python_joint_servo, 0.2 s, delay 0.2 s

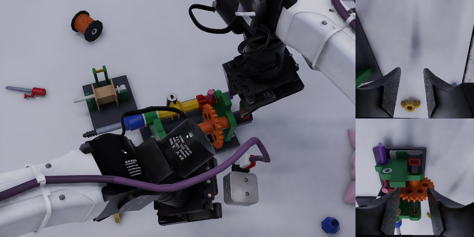R joints 27 114 107 -85 14 99, 333 -138 157, 9 -23 -97, -94 -33 0, 41. L joints -61 95 65 -29 12 24, 168 -38 95, 6 -54 -84, -100 -4 -5, 35. Camera 3 12 706, 47 -5 -88, -1 -100 5
right.servo_j([0.477, 1.981, 1.865, -1.489, 0.244, 1.720])
right.gripper.move(0.041)
left.servo_j([-1.069, 1.657, 1.127, -0.498, 0.214, 0.421])
left.gripper.move(0.035)

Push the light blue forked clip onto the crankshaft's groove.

right.servo_j([0.477, 1.983, 1.865, -1.489, 0.237, 1.720])
left.servo_j([-1.242, 1.779, 1.232, -0.799, 0.062, 0.540])
